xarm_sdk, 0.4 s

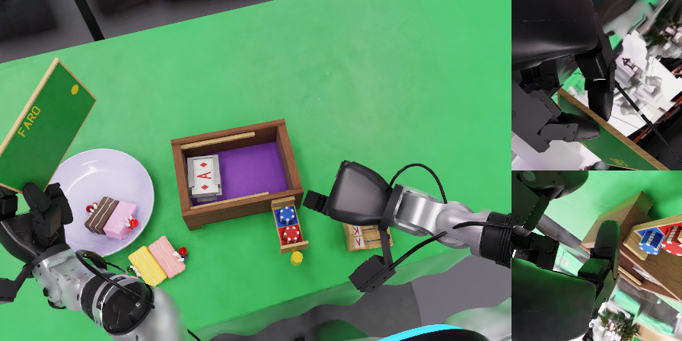R 251 -142 89, 41 -6 -91, 43 89 14, 40, tips 14 57 132, 12 105 128, -32 41 64. L 382 269 221, 45 -51 73, -76 -65 0, 5, tips 7 -79 119, 7 -90 126, -39 -44 57. Camera 72 59 771, 38 -13 -92, -34 -94 0
right.set_servo_cartesian([251.3, -142.2, 89.3, 171.5, 22.9, 150.9])
right.set_gripper_position(350)
right.move_thumb(13.5, 56.8, 132.4)
right.move_index(12.0, 105.5, 127.7)
right.move_middle(-31.8, 41.4, 64.1)
left.set_servo_cartesian([382.3, 269.1, 220.5, 0.1, -42.9, 130.7])
left.set_gripper_position(40)
left.move_thumb(7.2, -79.1, 119.0)
left.move_index(7.5, -90.3, 126.4)
left.move_middle(-39.0, -43.6, 56.9)

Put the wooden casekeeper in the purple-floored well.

right.set_servo_cartesian([236.9, -157.4, 70.9, 174.2, 22.4, 152.3])
right.set_gripper_position(315)
right.move_thumb(13.5, 56.7, 132.4)
right.move_index(11.8, 106.3, 127.8)
left.set_servo_cartesian([382.3, 269.1, 220.5, 0.2, -42.9, 130.6])
left.set_gripper_position(0)
left.move_index(7.3, -91.1, 126.8)
